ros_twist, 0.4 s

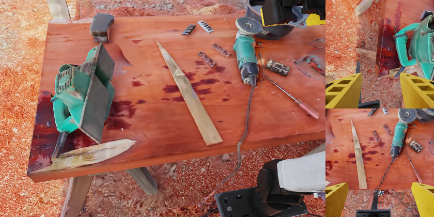R 275 -357 313, 50 0 -87, -1 -100 0, 93. L 258 288 177, 32 -28 -91, 12 -94 33, 53. Camera -81 2 556, 56 -19 -80, -19 -98 10

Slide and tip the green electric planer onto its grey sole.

right_twist: {linear: {x: 0.000, y: 0.000, z: 0.000}, angular: {x: 0.00, y: 0.00, z: 0.00}}
right_gripper: {position: 0.093}
left_twist: {linear: {x: 0.000, y: -0.066, z: -0.090}, angular: {x: -0.44, y: 0.12, z: 0.10}}
left_gripper: {position: 0.053}
